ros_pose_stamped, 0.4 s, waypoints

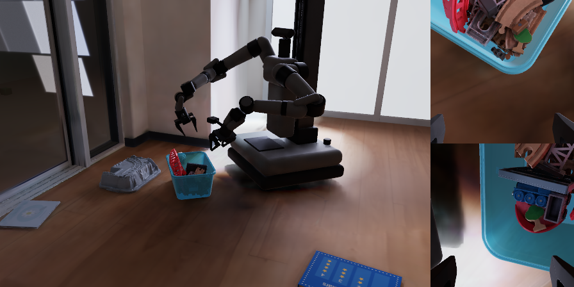R 517 -68 285, -36 18 -92, 92 -9 -38, 62. L 464 198 294, 22 -45 -87, -90 -43 -1, 72. Base. Camera 1029 1739 908, -32 -88 -34, -94 34 0
right_pose: {position: {x: 0.5166, y: -0.0677, z: 0.2846}, orientation: {x: -0.733, y: -0.649, z: 0.077, w: 0.188}}
right_gripper: {position: 0.0616}
left_pose: {position: {x: 0.4636, y: 0.1980, z: 0.2936}, orientation: {x: 0.815, y: -0.518, z: 0.221, w: 0.136}}
left_gripper: {position: 0.0715}
base: {forward: 0.0000, left: 0.0000, turn_left: 0.000}

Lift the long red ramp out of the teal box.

right_gripper: {position: 0.0614}
left_pose: {position: {x: 0.4637, y: 0.1980, z: 0.2938}, orientation: {x: 0.815, y: -0.518, z: 0.221, w: 0.136}}
left_gripper: {position: 0.0710}
base: {forward: 0.0191, left: -0.0042, turn_left: 0.000}
